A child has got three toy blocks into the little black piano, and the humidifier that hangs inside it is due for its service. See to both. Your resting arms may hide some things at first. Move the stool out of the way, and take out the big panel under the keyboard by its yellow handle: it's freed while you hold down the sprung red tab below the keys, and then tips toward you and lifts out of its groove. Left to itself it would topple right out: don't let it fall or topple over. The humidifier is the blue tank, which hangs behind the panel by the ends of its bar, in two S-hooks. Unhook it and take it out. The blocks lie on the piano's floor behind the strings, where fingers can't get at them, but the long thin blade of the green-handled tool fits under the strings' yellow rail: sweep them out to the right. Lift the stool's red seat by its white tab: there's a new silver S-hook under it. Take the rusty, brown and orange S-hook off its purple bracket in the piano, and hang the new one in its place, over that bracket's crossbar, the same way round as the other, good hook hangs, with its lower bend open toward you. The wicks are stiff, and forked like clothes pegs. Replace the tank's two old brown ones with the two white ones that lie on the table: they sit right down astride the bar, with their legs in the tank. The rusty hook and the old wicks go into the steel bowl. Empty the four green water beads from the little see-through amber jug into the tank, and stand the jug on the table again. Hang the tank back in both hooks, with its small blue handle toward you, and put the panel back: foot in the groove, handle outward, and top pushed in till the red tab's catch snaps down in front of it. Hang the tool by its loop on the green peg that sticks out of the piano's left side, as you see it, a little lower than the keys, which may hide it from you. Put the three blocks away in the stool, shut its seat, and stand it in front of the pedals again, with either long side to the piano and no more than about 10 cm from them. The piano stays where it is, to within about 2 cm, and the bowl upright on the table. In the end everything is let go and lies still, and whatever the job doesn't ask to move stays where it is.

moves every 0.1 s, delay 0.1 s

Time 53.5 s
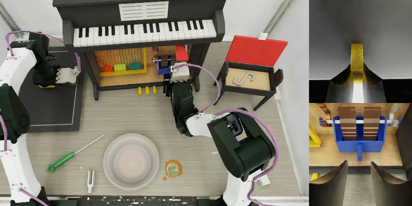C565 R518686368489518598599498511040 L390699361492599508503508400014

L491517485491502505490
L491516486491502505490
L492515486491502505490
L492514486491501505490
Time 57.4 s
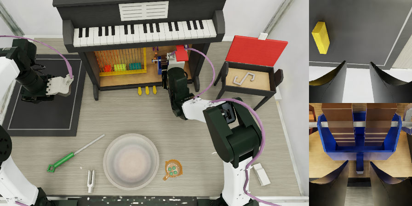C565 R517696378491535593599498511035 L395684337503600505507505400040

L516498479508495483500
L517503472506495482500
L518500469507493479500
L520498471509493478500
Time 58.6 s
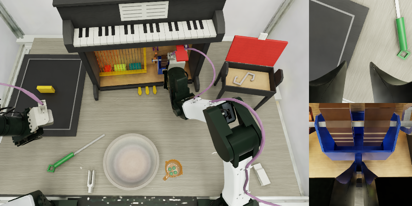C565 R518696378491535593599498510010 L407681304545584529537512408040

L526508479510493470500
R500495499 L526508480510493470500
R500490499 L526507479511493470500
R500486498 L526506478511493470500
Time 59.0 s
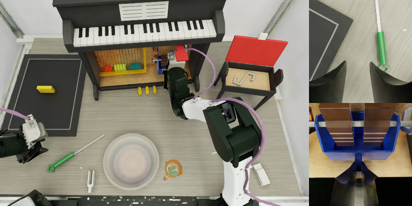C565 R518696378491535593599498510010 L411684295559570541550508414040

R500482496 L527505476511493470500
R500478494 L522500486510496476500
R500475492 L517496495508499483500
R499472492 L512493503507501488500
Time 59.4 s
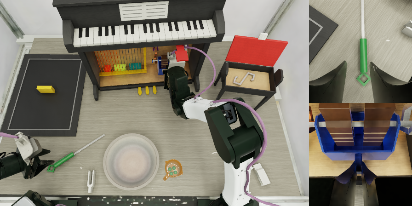C565 R518695377491538592599498511010 L416688287567554550559502419040

R499468491504499501491 L509494504505500491500
R500470494505500502491 L508496503503499491500
R499473495505500502491 L507497503501499491500
R498478498505500502491 L506498502500499492500
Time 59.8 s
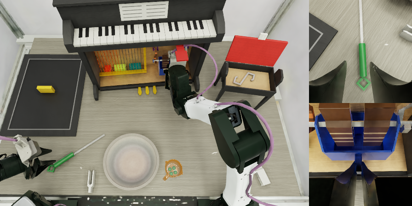C565 R519693376491539592599497511010 L417686287570550551557504418040

R498481498505500502491 L504498502500499494500
R498480498505500502491 L502499501
R498480499505500502491
R498480500506500502491
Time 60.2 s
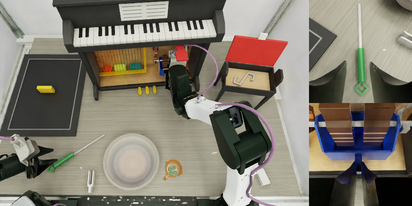C565 R519692375491540591599497511010 L418686287573545552558501419040

R497483501505500502491
R497489501504500501491
R498496501
R501500496
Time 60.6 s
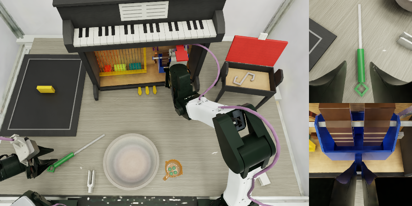C565 R518687375490536593599498511010 L418686288573544552558501419040

R503501490
R504501487
R503497487
R501494491
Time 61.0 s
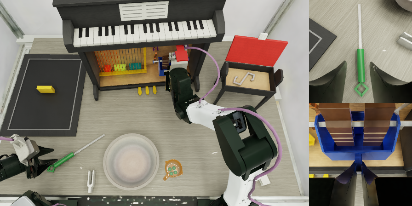C565 R519689371490536593599498511010 L418686287573544552558501419040

R501494495
R501497496
R502499495
R503501492
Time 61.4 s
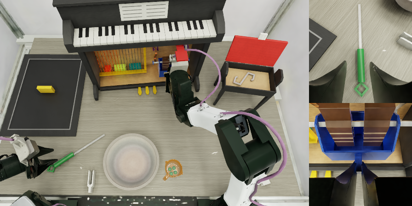C565 R518687369490535593599498511010 L418686287573544552558501419040

R502500492
R501498496
R500498499
hold
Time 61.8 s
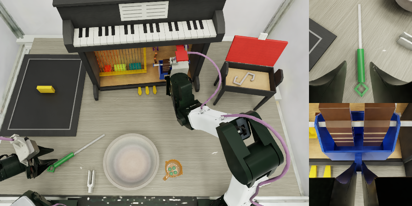C565 R519687367490535593599497511010 L418686287573544552558501419040

hold
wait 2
R501499490 L501508499
R501497479 L502516499
R505495466499498501491 L503526499500499501500
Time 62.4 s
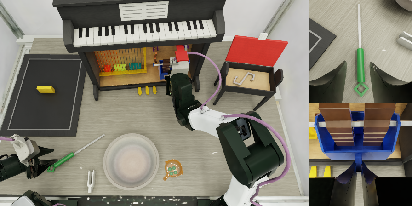C565 R519687366491535593599497511010 L419687287573545552558500419040

R508492460500496501491 L502531501
R510492464501496501491 L500529503502499503500
R515497467501492501491 L497525506503499504500
R518503469500488500491 L496521507504499504500
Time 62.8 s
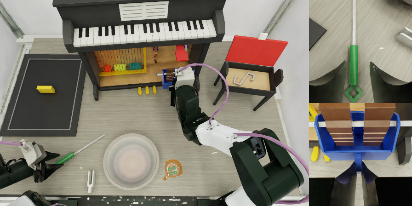C565 R523684353489535593599497512010 L421695285573545552559497420040

R524508467499484499491 L495519507504500503500
R519506478499486499491 L496514507503500503500
R519503479500485499491 L496512507503500502500
R516504477501482498491 L496510506504500503500
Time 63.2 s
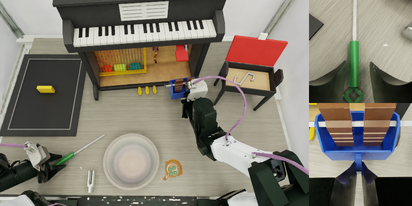C565 R530685343481535592598499521010 L421701285572545553560497420040

R516507476500482498491 L497509505503501502500
R517508475500482497491 L498506504503501502500
R513507476500481498491 L498503505503501502500
R513510474499481498491 L498502504503501503500
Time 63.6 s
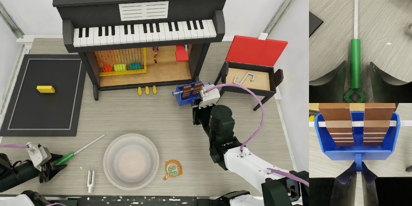C565 R538685336471533590595499531010 L420703286572545553560497420040

R513511474498481498491 L498502504503501503500
R509513476497482497491 L498502504503501503500
R507516475496482497491 L498502504503501503500
R506518474495482498491 L498502503503500503500
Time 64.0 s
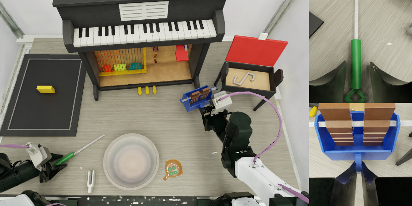C565 R545684331463531588592497540010 L420703286572545553560498420040

R508519473494482498491 L498501502
R508518473494482499491 L498501501
R507518472494482499491 L498501501
R505520470494482500491 L498501501500501501460
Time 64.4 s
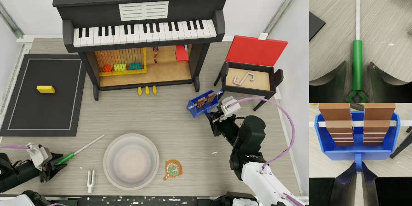C565 R551685326456531584588494548010 L420703287571545554560500420040

R504520469494482501491 L498501500500501501460
R503520468494482502491 L498501500500501501473
R503519468494481502491 L498501500500501501486
R503517468494481503491 L498501500500501501486
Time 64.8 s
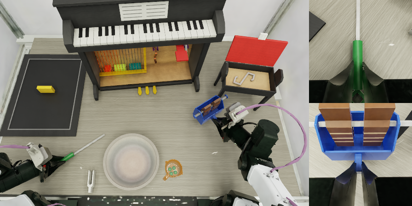C565 R557687321450533580583492555010 L420703287571545554560500420015

R502515469494481504491 L498501500500501501486
R504510470495480505491 L498501500
R505509469496479506491
R504516466496479508491 L499494500
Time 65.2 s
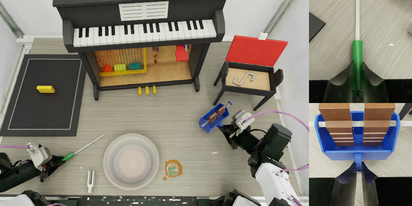C565 R563691315445538575577490562010 L420703287572544554560501420015

R500521463496479510491 L499488500
R490526467497483512491 L499476500
R482522474499487514491 L499468500
R479512483502491514491 L501467500
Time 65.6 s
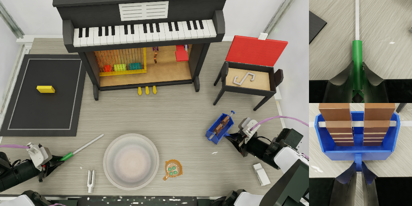C565 R570700308436543564568491573010 L419701287570547554559504419016

R482508486499495512491 L506468498498499494490
R486506486495497510491 L509472496497499492490
R488505486493499509491 L509472497498499493490
R488506486492499510491 L507474498499499494490
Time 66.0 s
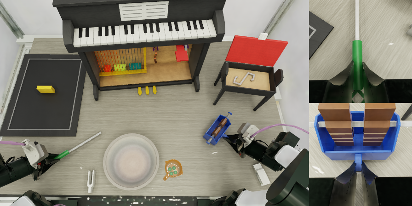C565 R568700308432536563563486576010 L418695287570549553558505419016

R488506486491500510491 L507476498499499494490
R488506486491500510491 L507477498499498494490
R488506486491500510491 L507478499499498494490
R489506487491500509491 L506477500500498494490
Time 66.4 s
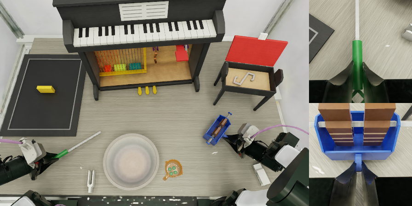C565 R567701308431535563563487576010 L419691287570549552558504419016

R490505488492499507491 L506479500499498494490
R493503490493499504491 L506482500499498494490
R495502492495500502491 L506485500499498494490
R498501495497500501491 L506487500500498494490
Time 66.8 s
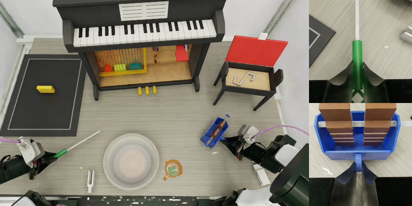C565 R565702305428533561564495577010 L419689287570549552558505419016

L505487500500498494490
L505487500500498494490
L505488501500498495490
L504491502501498495490
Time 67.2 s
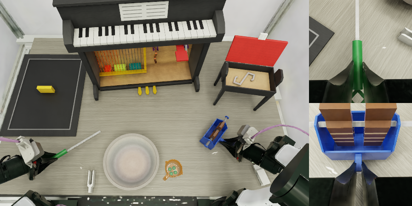C565 R564702304428534560563498577010 L419688286570549552558502419016

L503493502501498496490
L502495502501499496490
L501497502
L500499502
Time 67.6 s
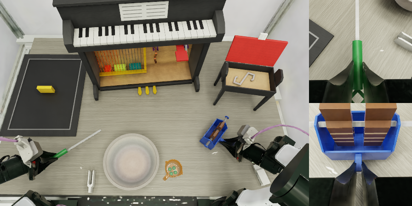C565 R564702304428534560563498577010 L420686286571546553559501419016

hold
hold
hold
hold
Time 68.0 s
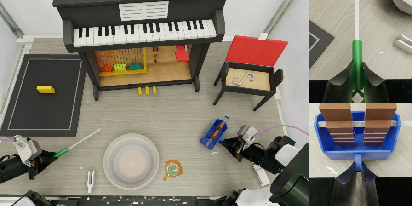C565 R564702304428534560563498577010 L420685287572545553559500420016

hold
hold
R501500501500500499531 L508498507500496501490
R501500501500500499531 L516495513500492501490
R500499501500500500528 L528491520499487500490
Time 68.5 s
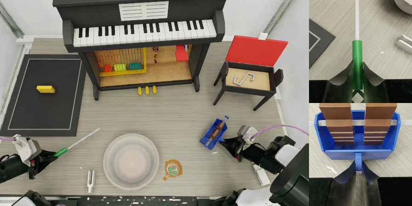C565 R565702304428536560563498577025 L421685288571546554560501420016

R498495503 L534490524497482497490
R498494504503500503500 L525493524494480493490
R498494504503500503500 L526495530491475493490
R498494503503500503500 L528493536493470494490
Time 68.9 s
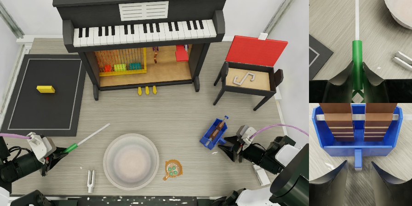C565 R565703304429538559563497577040 L431682290569546556561505421016

R498494504503500502500 L520492537495470496490
R500492502504502500500 L519489544498466496490
R503490500505503498500 L516487549500462495490
R503490498505504497500 L508489546502465496490
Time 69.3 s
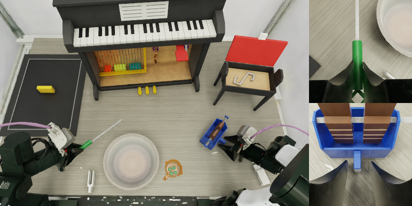C565 R565702304429536561564495577040 L443681294564550558568497427016

R505488494506506495500 L510487547505465497490
R506487491508508493500 L513481551508465496490
R506488492507507494500 L513476547511470496490
R506483493508508494500 L520468549513470494490
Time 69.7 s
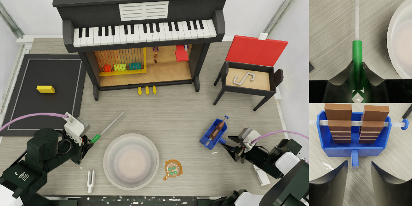C565 R568698303436536568567484572040 L450686299550559564581495442016

R504479494509508495500 L521466552514468493490
R501483494507507497500 L520465548515472493490
R495475498508507500540 L525469547514473492490
R490470501508506504540 L525473547514471492490
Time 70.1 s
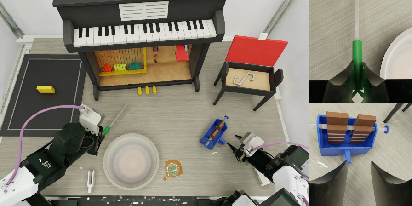C565 R570690303444533576570468564045 L458686307537560571589497455016

R488474501506505506536 L522473543513473492490
R488471506506503506509 L528475542513474492490
R486475508504501508505 L527476542513472492490
R488482507501501509500 L524476539513475492490
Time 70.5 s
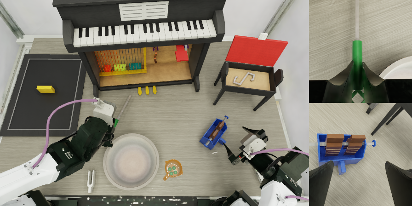C565 R568680304448525582572461557087 L466687314525560576595499470016

R487488509498498509500 L526480539512475492490
R487491513496495509500 L524482538512474493490
R484497515493491509500 L519487537511476495490
R486499516492491508500 L511495532508480498490
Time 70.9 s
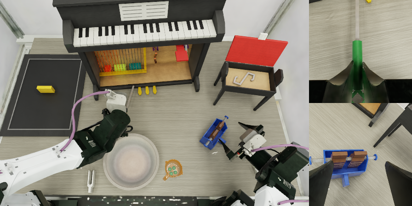C565 R562676306443520579572466561087 L475687323514558581599498485016

R490497518493491505500 L497500524507483500490
R491495518495491503500 L493501522506485502490
R492497516495492502500 L493501524506487502490
R493501514495493503500 L492501526506487503490
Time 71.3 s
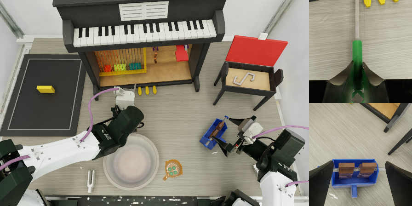C565 R557677309432522570567479571087 L479692327507560580600500492016

R496506510494496503500 L491502525506488503490
R498509507494498503500 L490503529507487503490
R500509506494499503500 L491495530509487501490
R501509505494499502500 L491490524510488500490
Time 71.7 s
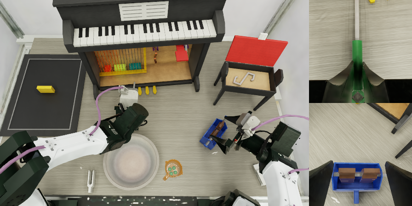C565 R555679311428524565564487576087 L478698330501563577600504494016

R502510506494500502500 L494487515510491499490
R501510505494500502500 L495486512510491499490
R501510504495500502500 L495486512510491499490
R501510504495500502500 L495486512510491499490
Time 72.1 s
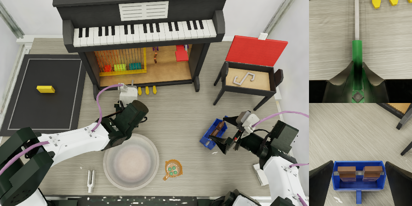C565 R555682311427525563564495576087 L478699332499563578600505497016

R502507504496500501500 L495486512509492499490
R502504505 L496488510508494500490
R502501505 L497490508506496500490
R502500505 L498492505504497501490
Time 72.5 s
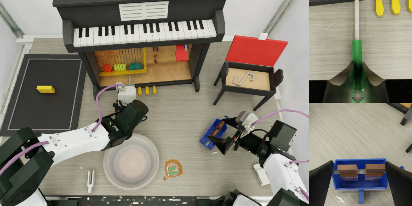C565 R555684311426526562564499577087 L477697334496559581600504502016

R502500505 L498495503502498501490
R502500505 L500497501
R502500504
R501501503
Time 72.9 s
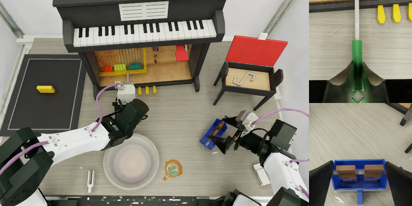C565 R555684311426526562564499577087 L476695336494556583600504505016

R501501502 L499502498
R501501501 L499502498
R502502501500501499469 L499503498
R502502500500501499469 L500502498
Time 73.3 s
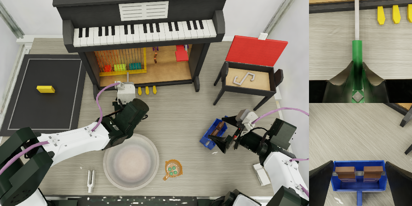C565 R555684312426526562564499577082 L476694336493556583600504505016

R502502500500501499478 L500502498
R501502500 L500502499
R501502500
R501502499
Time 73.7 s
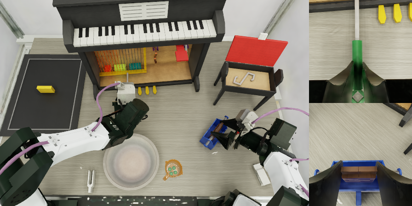C565 R555684312426526562564498577056 L476695335493556582600505505016

R500502499
R500502499500500500507
R499502499500500500507
R499501498500500500505
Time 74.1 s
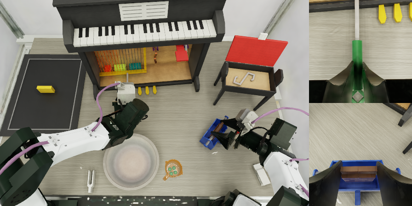C565 R556684312426526562564498577060 L476695335493556582600505505016

R498501498
R498501497
R498501497
R499500498
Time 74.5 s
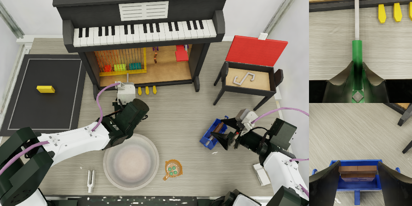C565 R556684312427527563564498576063 L476695335493557582600505505016

hold
hold
hold
R499499499500499501481
R499499499500499501481
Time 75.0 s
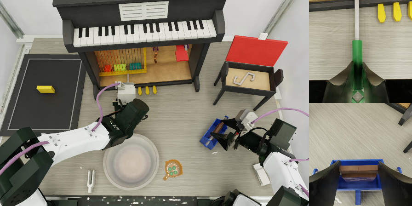C565 R556684312427527562564498576060 L476695335494557582600505505016

R499499499500499501486
R499499500500499501489
R499499500500499501490
R499499500500500501489
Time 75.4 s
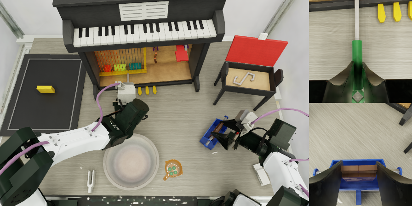C565 R556684312426527562564498577055 L476695335494557582600505505016

R499490500
R500482500
R500473501
R501466503
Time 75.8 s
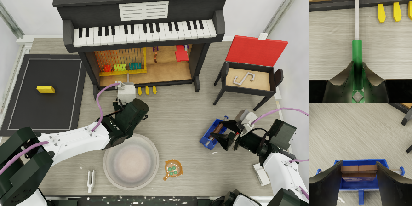C565 R555683311426527562564500577055 L476695335494557582600505505016

R501466503
R501471502
R500476501
R500483501
